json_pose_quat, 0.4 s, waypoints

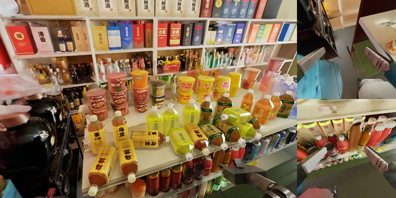R 539 -424 -29, 83 4 -56, 4 -100 0, 73. L 505 436 -160, 73 2 -68, 1 -100 -2, 78. Base. Camera 68 0 604, 89 -4 -46, -4 -100 0
{"right": {"position": [0.539, -0.424, -0.029], "rotation": [0.011, -0.884, -0.018, -0.468], "gripper": 0.073}, "left": {"position": [0.505, 0.436, -0.160], "rotation": [0.012, -0.916, 0.001, -0.401], "gripper": 0.078}, "base": [0.000, 0.000, 0.000]}

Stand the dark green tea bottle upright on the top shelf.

{"right": {"position": [0.545, -0.420, 0.050], "rotation": [0.044, -0.828, -0.047, -0.557], "gripper": 0.062}, "left": {"rotation": [0.012, -0.916, 0.002, -0.400]}, "base": [0.000, 0.000, -0.001]}
